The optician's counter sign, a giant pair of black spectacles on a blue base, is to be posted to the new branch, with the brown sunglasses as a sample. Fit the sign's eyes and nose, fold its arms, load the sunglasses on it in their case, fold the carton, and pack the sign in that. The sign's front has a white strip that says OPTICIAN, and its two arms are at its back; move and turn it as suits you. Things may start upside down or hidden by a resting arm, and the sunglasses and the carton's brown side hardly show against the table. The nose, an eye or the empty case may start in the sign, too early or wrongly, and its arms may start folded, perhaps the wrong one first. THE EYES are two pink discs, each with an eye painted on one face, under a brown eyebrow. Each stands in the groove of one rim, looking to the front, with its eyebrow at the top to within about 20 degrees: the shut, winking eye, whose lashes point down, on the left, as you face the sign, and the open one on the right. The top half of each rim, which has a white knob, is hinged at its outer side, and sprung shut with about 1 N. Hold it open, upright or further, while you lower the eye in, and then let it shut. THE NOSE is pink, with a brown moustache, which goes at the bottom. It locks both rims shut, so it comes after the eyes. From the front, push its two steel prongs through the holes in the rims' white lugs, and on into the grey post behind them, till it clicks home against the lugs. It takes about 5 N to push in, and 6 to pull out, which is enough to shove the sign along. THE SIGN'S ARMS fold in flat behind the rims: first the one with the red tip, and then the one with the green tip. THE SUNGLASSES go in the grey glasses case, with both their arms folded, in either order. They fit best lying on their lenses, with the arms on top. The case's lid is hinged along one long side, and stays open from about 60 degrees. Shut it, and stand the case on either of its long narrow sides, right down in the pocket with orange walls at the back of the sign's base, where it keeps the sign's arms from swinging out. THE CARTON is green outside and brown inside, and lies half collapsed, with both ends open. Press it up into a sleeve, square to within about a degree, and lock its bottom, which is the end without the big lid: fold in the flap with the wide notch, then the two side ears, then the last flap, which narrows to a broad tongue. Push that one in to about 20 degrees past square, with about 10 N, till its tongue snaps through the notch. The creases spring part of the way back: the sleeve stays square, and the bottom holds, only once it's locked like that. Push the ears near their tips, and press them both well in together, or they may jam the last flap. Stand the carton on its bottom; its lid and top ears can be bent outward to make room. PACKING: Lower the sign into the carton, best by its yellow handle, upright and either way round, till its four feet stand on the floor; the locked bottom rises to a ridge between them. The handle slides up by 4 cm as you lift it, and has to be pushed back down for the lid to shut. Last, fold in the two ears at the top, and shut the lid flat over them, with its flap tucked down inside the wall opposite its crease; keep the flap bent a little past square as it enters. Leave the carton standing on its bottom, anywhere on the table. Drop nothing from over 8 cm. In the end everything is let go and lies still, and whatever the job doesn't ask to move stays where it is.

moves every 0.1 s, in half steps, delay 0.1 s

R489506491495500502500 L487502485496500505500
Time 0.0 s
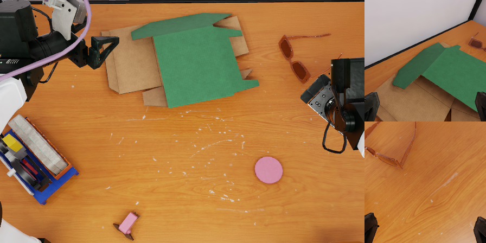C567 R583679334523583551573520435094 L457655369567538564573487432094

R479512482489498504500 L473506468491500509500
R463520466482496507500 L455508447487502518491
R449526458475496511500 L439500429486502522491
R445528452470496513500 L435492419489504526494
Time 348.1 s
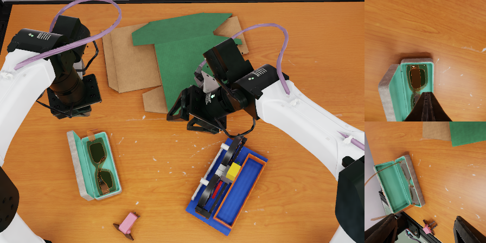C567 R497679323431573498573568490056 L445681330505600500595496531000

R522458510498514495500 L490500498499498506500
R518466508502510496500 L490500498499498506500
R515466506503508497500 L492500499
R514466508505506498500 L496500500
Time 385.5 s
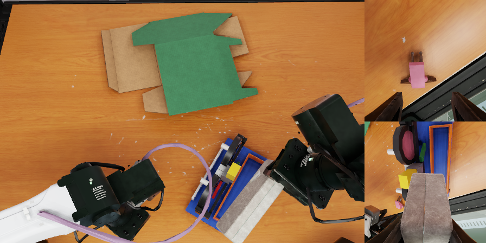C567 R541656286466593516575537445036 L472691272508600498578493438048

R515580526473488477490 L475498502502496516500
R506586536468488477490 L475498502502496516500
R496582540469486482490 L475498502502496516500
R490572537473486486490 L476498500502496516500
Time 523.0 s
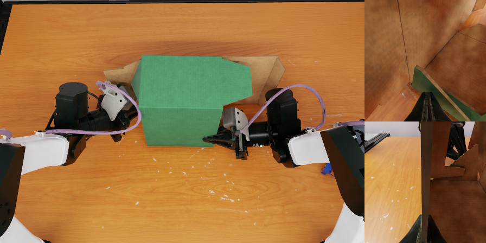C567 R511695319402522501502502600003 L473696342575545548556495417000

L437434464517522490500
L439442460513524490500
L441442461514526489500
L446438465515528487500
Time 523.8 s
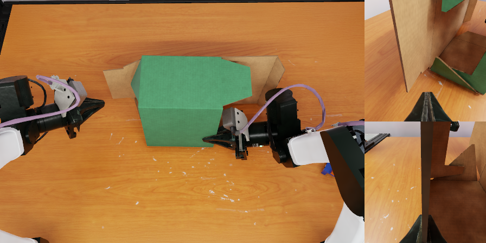C567 R511695319402522501502502600003 L453684338582537544549494413000

L478448480517518490500
L483452479517516490500
L494460480515514491500
L489460480513514490500
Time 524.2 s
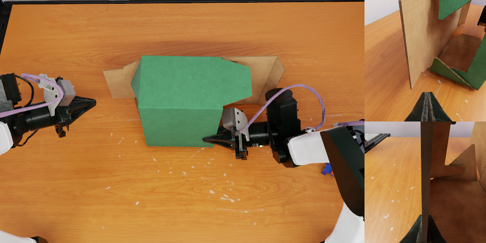C567 R511695319402522501502502600003 L449681337584535542546495411000

L484456482514514489500
L484456486516512489500
L491468485513510490500
L503480484509510491500
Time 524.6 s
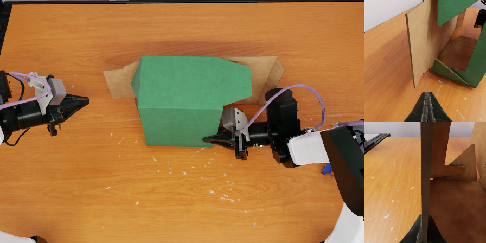C567 R511695319402522501502502600003 L446678337585533541544497410000

L506482487509510491500
L504480491510508491500
L503478493510508491500
L502478495510506491500
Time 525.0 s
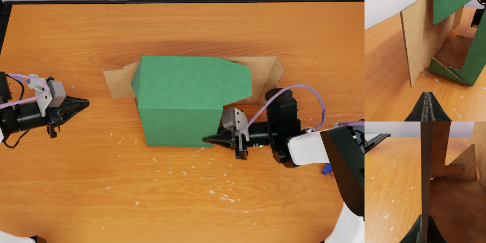C567 R511695319402522501502502600003 L446678336586533539543497410000

L502478495510506491500
L502478495510506491500
L502478495510506491500
L502478495510506491500
L502478495510506491500
L502478495510506491500
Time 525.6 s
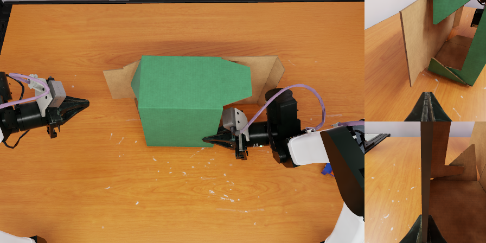C567 R511695319402522501502502600003 L446678336586533539543497410000

L502480495510506491500
L502482496509504495500
L501488498506504496500
L501490498505502498500
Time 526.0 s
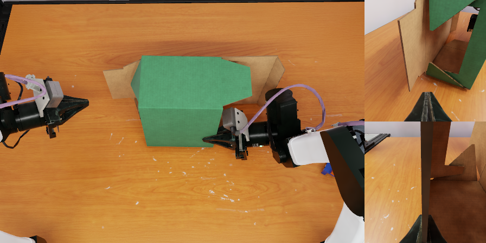C567 R511695319402522501502502600003 L446676335588529538541497409000

L500492500
L500494500
L498494499
L500494500
L500494500
L500494500
L500494500
L500494500
L500494500
L500494500
L500494500
L499502513502502501500
L498508523502504501500
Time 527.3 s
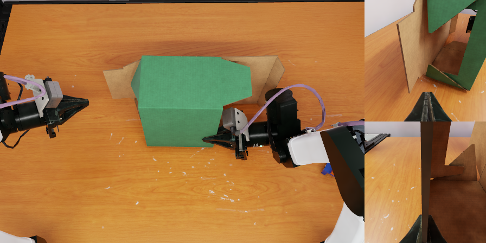C567 R511695319402522501502502600003 L447676335588528538540498408000

R500502500 L497522547501510503500
R500504500499500497498 L498538563498514504500
R498504499 L504550570496518505500
R497504501500500496498 L511554564493518506500
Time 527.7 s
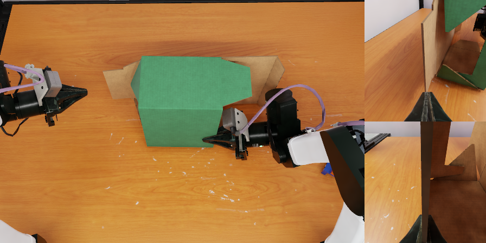C567 R511695319402522501501502600003 L444678344589528536538501407000

L528550556492520508500
R497502503500502496498 L537548549492520508500
R496500505 L534540528492516508500
R496500505501502494498 L538540517490512507500
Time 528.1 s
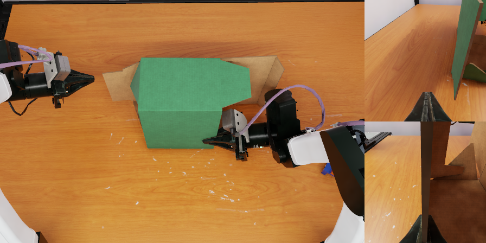C567 R511696318403523500501502600003 L446682354591529529530502405000

R496500505501502494498 L539538506490508509500
R496500505501502494498 L534532506490506509500
R496500505501502494498 L536528503492504508500
R496500505501502494498 L530526500492500508500
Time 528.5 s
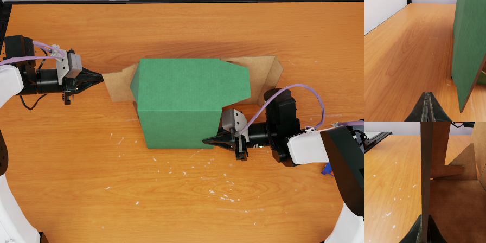C567 R511696318403523500500503600003 L452685356593530523523502403000

R496500505501504494498 L527524499492498508500
R496502505501504494498 L526526492490496507500
R498500505501504494498 L522522490490496507500
R498500505501504494498 L519516491492496508500
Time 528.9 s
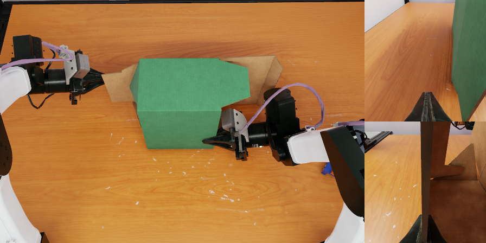C567 R511696318403523499500503600003 L456686357593530522522502402000

R496502505501504494498 L520506494495496507500
R496500505502504495498 L521504492497496507500
R498500505502504495498 L517502492497496507500
R498502505501504494498 L511500496497496507500
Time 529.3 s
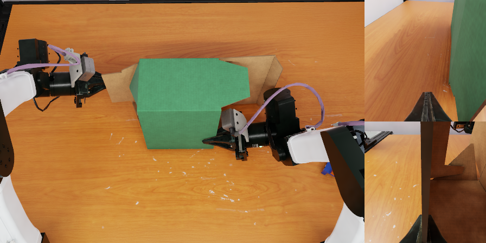C567 R511696318403523499500503600003 L458689355593531521522500402000

R498500505501504494498 L507500499499496508500
R496500505501504494498 L505502498497496507500
R498500505502504495498 L503502497497498507500
R498500505502504495498 L504502495497498507500
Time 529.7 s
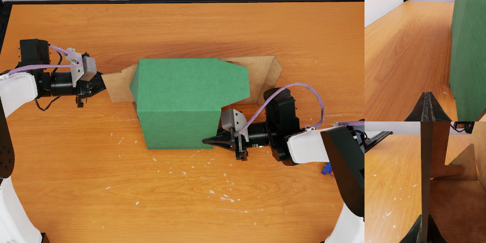C567 R511696318403523499500503600003 L459688356593531521522500403000

R498500505501504494498 L504502495497498507500
R498500505501504494498 L504502495497498507500
R498500505501504494498 L504502495497498507500
R498500505502504495498 L504502495497498507500
R498500505502504495498 L504502495497498507500
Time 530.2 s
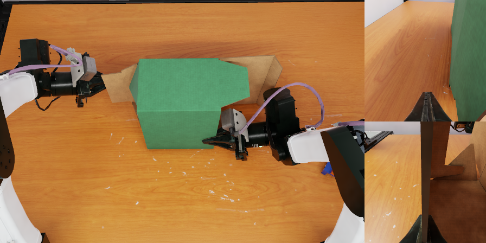C567 R511696318403524499500503600003 L459688356593531521522500403000

R498500505502504495498 L504502495497498507500
R498500505502504496498 L505500493497498507500
R498500505502504496498 L504500495498498505500
R498500505500504496498 L502500495
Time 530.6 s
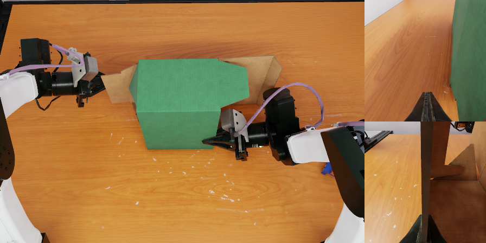C567 R511696318403524499500503600003 L459688356592533522523501403000

R498500505500504496498 L500506496
R498500505500504496498 L500508496494498499500
R498500505500504496498 L500508496
R498500505500504496498 L500508496
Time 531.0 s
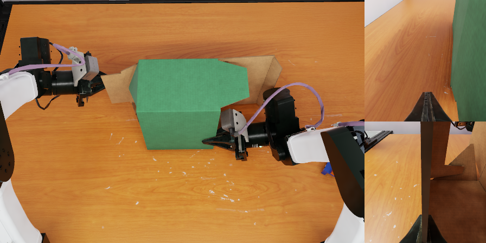C567 R511696318403524499500503600003 L460688356591534522523502403000

R499500506502504496498 L500508496
R499500506 L500508496
R501500507 L500506496
R501500507 L500506496
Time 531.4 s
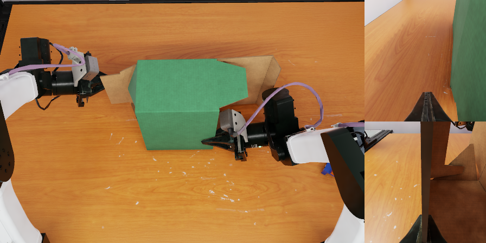C567 R511696318403524499500503600003 L460688355591534522523501403000

R501500507
R501500507
R501502507
R501500507
R501500507 L500502491
R501500507 L499500482
